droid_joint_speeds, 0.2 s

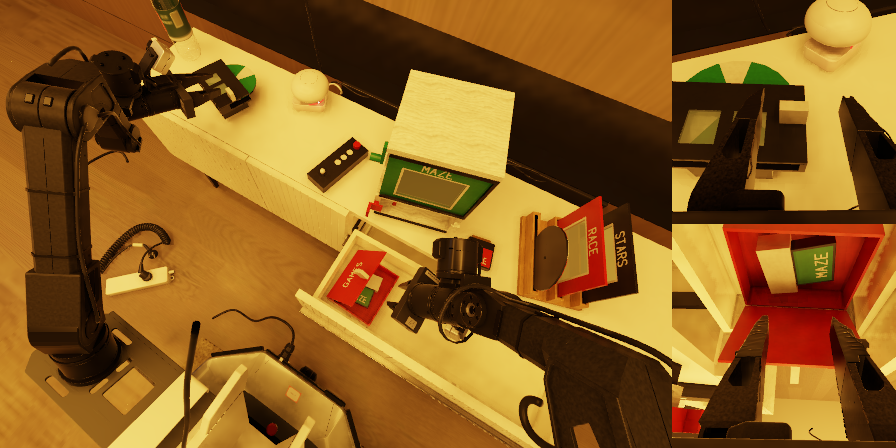R joints 31 112 -73 13 7 119, 337 -77 293, 3 42 -91, -100 1 -3, 35. L joints 37 118 -57 -81 -55 -6, 491 494 399, 91 -33 -26, -35 -94 0, 44. Camera 183 -33 919, 32 21 -92, 54 -84 0

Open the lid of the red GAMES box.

[-0.02, 0.01, 0.17, -0.44, 0.60, -0.01, 0.66, 0.00, 0.00, 0.00, 0.00, 0.00, 0.00, 0.57]
